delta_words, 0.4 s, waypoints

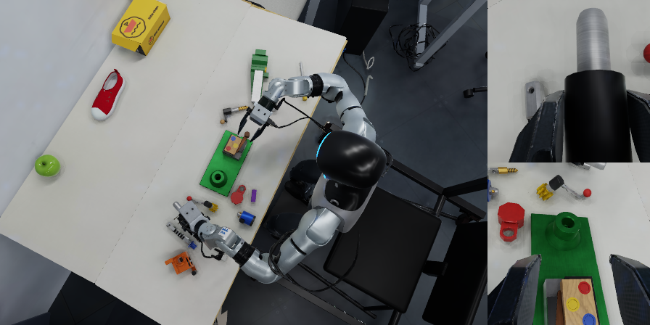R 8 974 326, -53 47 -70, -84 -21 50, 41. L -190 1092 88, -59 70 40, 72 23 66, 34. Camera 1159, 0 97 24, 100 0 0

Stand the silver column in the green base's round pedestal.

R left 41 down 29 away 1 tipnear 15 cw 7 tipright 23 open 1 L right 44 up 73 away 14 tipnear 18 cw 20 tipleft 11 close 34
